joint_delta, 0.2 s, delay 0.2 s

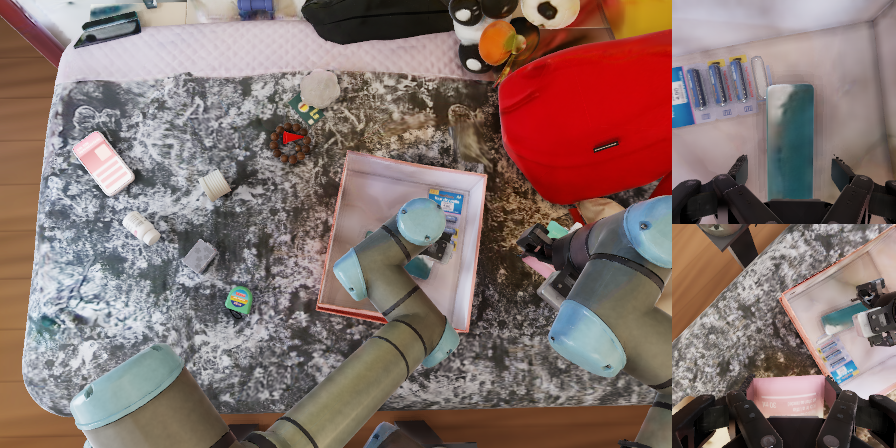R joints 55 -100 103 -94 -91 9, 416 -384 315, 0 -1 -100, 69 73 0, 73. L joints 37 -60 94 -125 -90 -119, 491 -176 65, 1 -1 -100, -92 39 -1, 88. Camera 328 -37 1097, 21 0 -98, -2 -100 0

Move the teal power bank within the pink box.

R500500500500500500459 L494510499494500483499
